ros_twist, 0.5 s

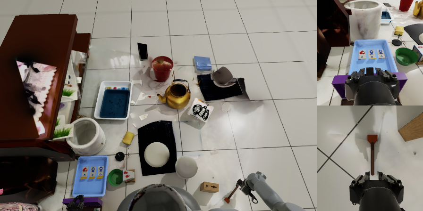R 194 -576 45, 0 0 -100, 73 68 0, 24. L 168 514 136, 72 -1 -69, -1 -100 0, 35. Camera 66 -1 1542, 48 -2 -88, -4 -100 0

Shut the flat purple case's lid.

right_twist: {linear: {x: 0.000, y: 0.000, z: 0.000}, angular: {x: 0.00, y: 0.00, z: 0.00}}
right_gripper: {position: 0.024}
left_twist: {linear: {x: -0.001, y: 0.001, z: 0.000}, angular: {x: 0.00, y: 0.00, z: 0.00}}
left_gripper: {position: 0.023}
